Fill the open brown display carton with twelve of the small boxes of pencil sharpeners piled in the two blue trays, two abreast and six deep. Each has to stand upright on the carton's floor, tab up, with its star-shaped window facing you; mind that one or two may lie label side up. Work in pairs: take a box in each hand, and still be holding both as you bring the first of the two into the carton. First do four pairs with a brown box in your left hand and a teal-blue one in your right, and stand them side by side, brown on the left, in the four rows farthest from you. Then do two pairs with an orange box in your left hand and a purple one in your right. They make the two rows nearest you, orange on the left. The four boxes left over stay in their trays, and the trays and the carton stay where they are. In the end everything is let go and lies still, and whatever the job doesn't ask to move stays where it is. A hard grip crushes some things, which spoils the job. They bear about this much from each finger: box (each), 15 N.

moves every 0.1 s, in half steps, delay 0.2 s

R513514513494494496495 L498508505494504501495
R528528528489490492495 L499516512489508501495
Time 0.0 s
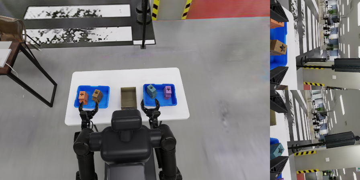C562 R527785382488499599598515512104e552771238 L405789378499512599600504500105e423771232

R539526536489488488495e591506542 L496514515490510503495e426496508
R539526536488488490493e600500548 L496514515489510501493e412490508
R536528536487486488493 L500522513486510503493
R536530536487486488493 L498520514487508502493
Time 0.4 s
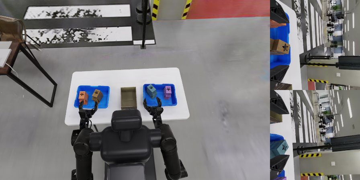C562 R533792388480509598598511519098e562772243 L404793381506520598600504493099e415771234

R538526535490488489493 L499512516489510501493e438492520
R538526535488488490493 L496514515487510502493e433490523
R534524532488488490493 L496518513487510505493
R531520531490488489493 L496518515488510504493
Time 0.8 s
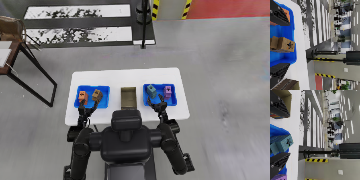C562 R540799395471521593596507528089e574771252 L404797383512530595599504486090e403770238

R527520527488486490493 L495516516489510501493
R525516523488486490493 L494518514489508501493
R522512522491486491493 L494516514489508501493
R520514521489486492493 L496518515487510502493
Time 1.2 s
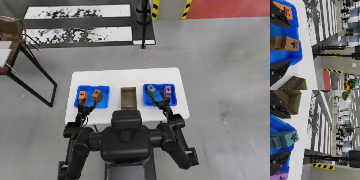C562 R545804400463531588593503538081e582770260 L403801386518538591598504479082e396770243

R513508513493492495493 L496508511495506503493
R513504512495492494493 L496506511494506501493
R509510509492488493495 L498516510489508501494
R511504512496492496500 L496508511494506501500
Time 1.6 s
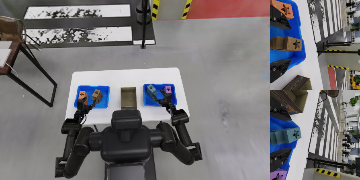C562 R547806402458538582589501545072e588768266 L403805388523545587596502474074e391770248

R509504509494492496500 L499508507494506501500
R508508507491490496500 L501512506491506500500
R507504510495490494500 L500508509494506501500
R507506510493488495500 L500510509491508500500
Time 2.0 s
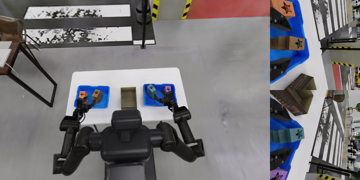C562 R549808404453544577586501552070e592765272 L403807390526550583595502469070e386770253

R508508507490486494500 L499512507489510501500
R509502509495492494500 L499504507494506501500
R503500505
hold
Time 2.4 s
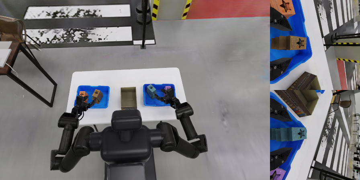C562 R551809405450549571581500558070e596763277 L402808391530554579593500464070e383769257

hold
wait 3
R488526511498496501500 L498528510504500498500
R476550523498490501500 L497556520510502497500
R480540522500492500500 L499552512505502497500
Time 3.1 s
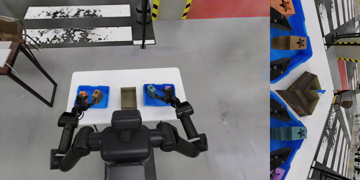C562 R550811406449550570581500559070e596763279 L402810392530553579593500464070e383769258

R480532523501496502495 L506542517501500497495
R476534528501498502495 L510534533502500499495
R472538530500500500493 L514538537500500500493
R472532532500500500493 L515534539502500499493
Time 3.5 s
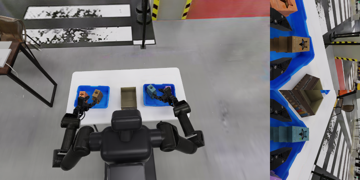C562 R546820411446550567578500563067e593767286 L403820396532551580593500463067e385772261

R481516521501500502493 L510518524502500499493
R493502508501500502493 L504506507500500500493
R499500503500500500493 L498498501501500502493
R499498503500500500493 L500500500500500500493
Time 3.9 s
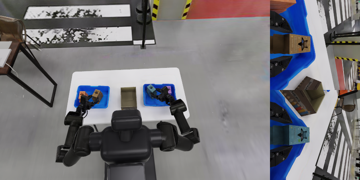C562 R542824415446550567578501563058e589770290 L405824401532550580593500463059e387774266

R500500500500500500493 L500500500500500500493
R500500500500500500493 L500500500500500500493
R500500500500500500493 L500500500500500500493
R500500500500500500493 L500500500500500500493
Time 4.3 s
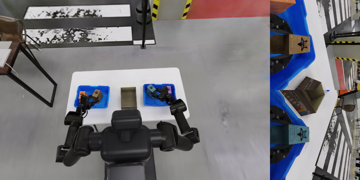C562 R542824415446550567578500563051e589770290 L405824401532550580593500463051e387774266

R500500500500500500495 L500500500500500500493
R500500500500500500495 L500500500500500500495
R500500500500500500506 L500500500500500500506
R499480498 L500480500
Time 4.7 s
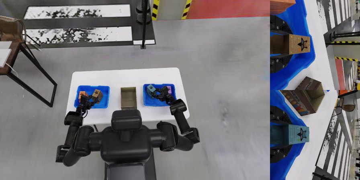C562 R542824415446550567578500563050e589770290 L405824401532550580593500463050e386774266

R497460499 L500460500
R479440504509494487500 L515448508505504511500
R461432502515488472500 L533450512509510522500
R442438500514486470500 L533470508507514523500
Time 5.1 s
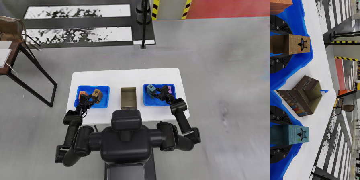C562 R541817415447551568577496563050e591768291 L406818402531551580593503462050e385773267

R438444502512488474500 L518484504505512520500
R445454501510490479500 L508494503504508516500
R443456502512488478500 L509494504506510517500
R438460502512486474500 L509492504507512519500
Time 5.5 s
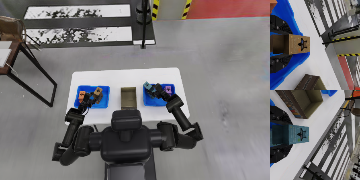C562 R530807415452556568569477568050e593765295 L410815403530552580588518455050e381771268

R447466502511490481500 L507494501504508516500
R465478502510488479500 L508494503505510518500
R478490500510486470500 L511494504506514521500
R479488502512482467500 L511492504507514523500
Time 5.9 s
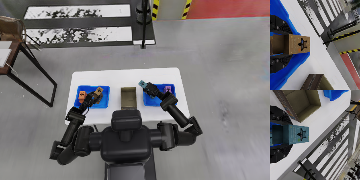C562 R521802415456559568559461571050e594763302 L411814403529553580581531450050e378768269

R475490499511482468500 L513492503508514525500
R478494500510482466500 L513492503506516526500
R475492499510480466500 L513494503505516524500
R477494498508482467500 L511492504507516523500
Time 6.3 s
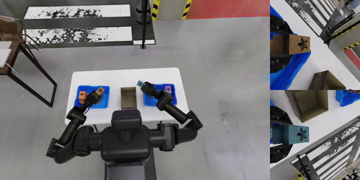C562 R518800416463563568538443573050e594758311 L413813404527555579568547444050e374764272

R477494498508482467500 L513494503505516524500
R477494498508480467500 L513494503505514524500
R478496500506480468500 L513492504505516524500
R479498502506480468500 L513494503505516524500
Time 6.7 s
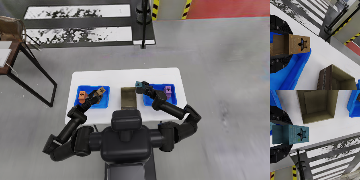C562 R514799416471568567512433573050e593753320 L415812404526556579552560440050e370760275

R479498502506480468500 L511492504505516524500
R479500499506480468500 L513496503505516524500
R479500502504480469500 L511494504505516524500
R479502502502480468500 L512494501505516524500
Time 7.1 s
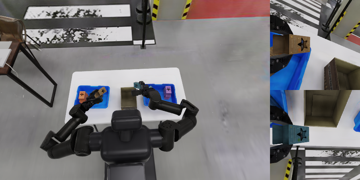C562 R510799416477571567485430570050e590748329 L417811405524557578533571438050e367757279

R479500504503478467500 L511492504505516524500
R481500503503478467500 L513496503505516524500
R483502502502478468500 L513494503505516524500
R479502504502478468500 L514494502505516522500
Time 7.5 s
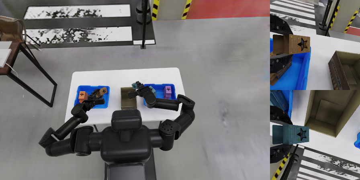C562 R505800415485575565459436565050e585742337 L419810405523559578513577438050e365754282

R482502505502478468500 L513492504505516522500
R482502505500478469500 L513494503505516524500
R485502505500478469500 L511494504505516524500
R482500505500478469500 L513496503503518523500
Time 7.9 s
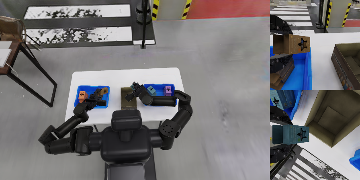C562 R501801415492578562435449556050e580737344 L421809406521560577492580440050e364752286

R482502505498478470500 L509494504503518523500
R482502505498478470500 L507494505505516524500
R485502505498478470500 L508494503505516524500
R482502505496476471500 L510496502503516523500
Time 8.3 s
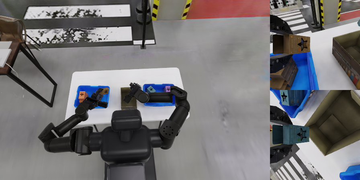C562 R498802415500580560417467544050e574732349 L423808406520561576470578445050e364751289

R485502505494476471500 L507496505503516523500
R483502506494478471500 L509496504505518522500
R485504505494478470500 L509496504503518523500
R482504505494476470500 L506496504504516525500
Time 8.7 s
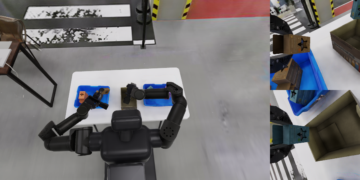C562 R494803416507582557405488529050e566727354 L425807407519563575451573452050e364750291

R486502507494478474500 L507492505505516522500
R492500506496488484500 L505498502502510513500
R494500505497490486500 L503496505502508513500
R491504500493484481500 L504498503502512517500
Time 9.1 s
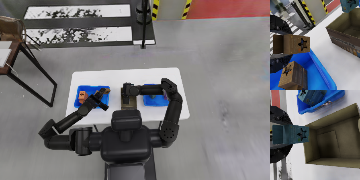C562 R491804416514582555401506515050e558723357 L427806407517564575436565459050e363749294

R490500503493484481500 L506496504503510514500
R492498506494484479500 L506496504502512517500
R491502505492480475500 L511496504501516520500
R494500505495486485500 L504494504502510513500
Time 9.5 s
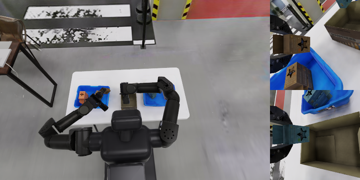C562 R488805416519583552402521502050e552720359 L428806407516565574425557465050e364748295

R498498505 L502496504
Re504510498
Re504510498
hold
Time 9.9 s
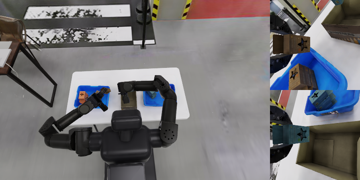C562 R487805416522583552404528496050e547719359 L428806408515566574421553469050e364748297

hold
hold
hold
hold
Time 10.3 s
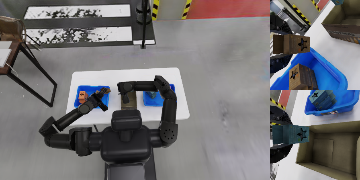C562 R487805416521583552404527496050e547721359 L428806408515566574421553469050e364748297

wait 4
R501530502502500499500
R502560504504500498500
R503554496
R502554499
R498562510e487548491
R502558504e489546492
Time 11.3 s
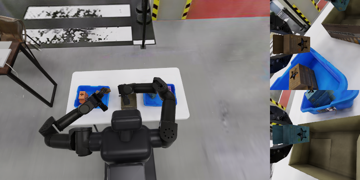C562 R488815418522582553404528496050e545726359 L428806408515566574421553469050e364748297

R503554505
R502554517
R509550518
R511538517
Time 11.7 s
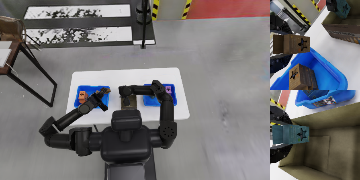C562 R488826420522582553404528496050e543732357 L428806408515566574421553469050e364748297

R505520513
R503512505e499520494
R498506501e502516495
R498506496
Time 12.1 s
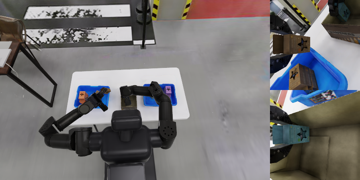C562 R490831423522581554404529496050e540736356 L428806408515566574421553469050e364748297

R498500501501500502514
R498500501501500502506
R498496501
R497490499
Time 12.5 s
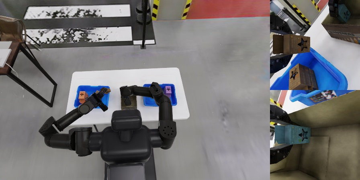C562 R490832423522582553404528497057e541737356 L428806408515566574421553469050e364748297

R498472501
R499454503
R500434504505502506500e539484502
R504426503506502512500e558486500
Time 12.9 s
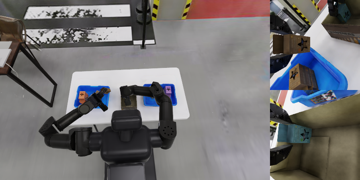C562 R490828423522582553404528497056e544736356 L428806408515566574421553469050e364748297

R502446499505502513500
R521456498506502512500 L521496503498502505500
R543456496507504514500 L541492506497504513500
R548460498506504512500 L547488508498506510500
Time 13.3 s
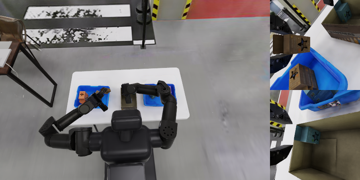C562 R492816422516581556402520499056e554733356 L429806408514567573420551469050e365749298

R544470494505502515500 L552486510497506513500
R547478492507502519500 L558484513496506515500
R557486493507506519513 L573482515496508515500
R555494488505504520513 L566488516496508518500
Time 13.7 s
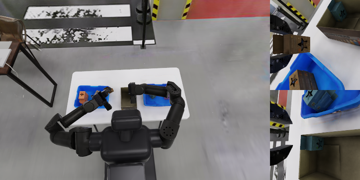C562 R504810422509580559400509503056e570731351 L440804409510570571414541471050e372754306

R555496488505504520510 L570492514495508516500
R556496487505504518500 L568494515495508516500
R553496489504504521500 L563498513495508516500
R554496491504506521500e559506443 L556500512495508516500
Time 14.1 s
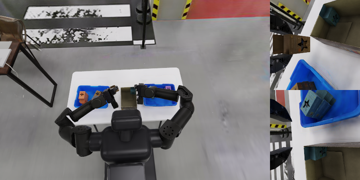C562 R515809420500578562400495506069e585731342 L454803412504574567408528474050e383759318

R549496491503506519500e551506445 L550504510493508517500
R540498491504504521500 L546504511493508517500
R538496494504504521500 L540504509492508515500
R537498493503504519500 L535504507492508515500
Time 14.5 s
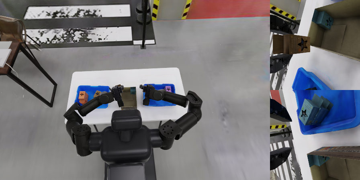C562 R525808419490576565403479509069e596731331 L464804414498577563403515479050e394759328

R530498494504504521500 L530504507492510515500
R529500492503504519500 L530504505492510515500
R518500495501504511500 L515502504496504509500
R514498497501504511500 L515502504496504509500
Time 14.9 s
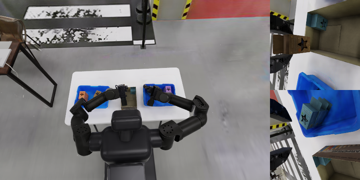C562 R532807418481572567407465511069e603729323 L471805415492581559401502485050e403757335

R512496496502502517500 L513504503493506513500
R516500496499502512500 L515500504496506509500
R514500497501502511500 L511502504496504509500
R511498499501502515500 L512504501492506511500
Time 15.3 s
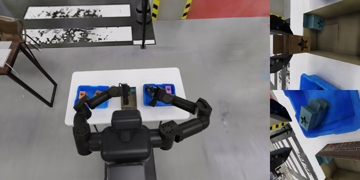C562 R535807417476570567410458512069e605728319 L474805416489582556401495488050e408755339

R514502497499504512500 L512500501493506508500e516472523
R515498499500502513500 L511500504492506511500e517466525
R515498499501502520500 L512502505491508513500
R515500499501504511500 L508500503496506509500
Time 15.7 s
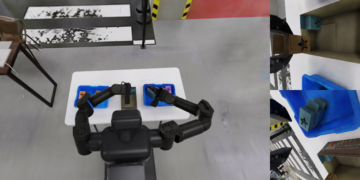C562 R536807417469567568416448513069e607728316 L476806416485584552401487493050e412751343

R506502499
hold
hold
hold
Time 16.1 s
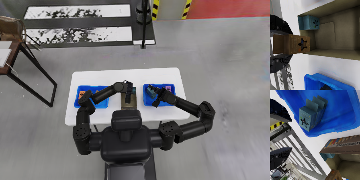C562 R538807417467565569418444514069e608727314 L477806416483584551402483496050e416749345

L502526499
L502552499504498503500
L502570499
L503576501
L498556505
L498550510
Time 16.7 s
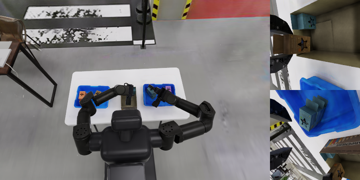C562 R538807417467565569418444514069e608727314 L477818417482583552402482495050e418752344

L500554518e518498504
L496550518e518496504
L493534522
L497516517
